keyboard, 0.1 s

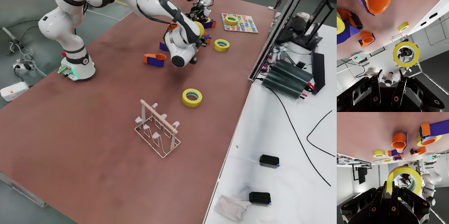R 238 644 1069, 43 16 89, -89 -9 44, 21. L 175 627 1230, -45 1 -89, 80 -43 -41, 57. Camera 873, 5 80 60, 100 -6 0

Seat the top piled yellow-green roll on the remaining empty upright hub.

R> r1 w4 i1 x21 L> d1 x1
